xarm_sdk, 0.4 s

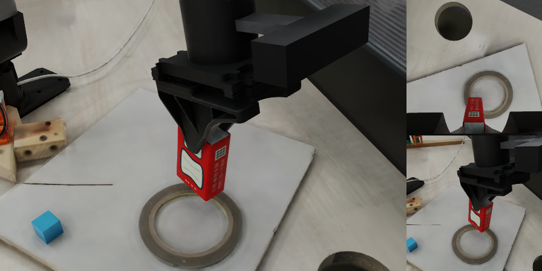R 327 9 100, 23 -8 -97, -25 -97 2, 20. Camera 490 -256 358, -40 66 -64, 85 53 1
arm.set_servo_cartesian([327.2, 9.2, 99.6, 179.0, -14.2, -14.4])
arm.set_gripper_position(234)

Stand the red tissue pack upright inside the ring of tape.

arm.set_servo_cartesian([335.9, -25.8, 97.1, 179.3, -15.8, -8.9])
arm.set_gripper_position(81)
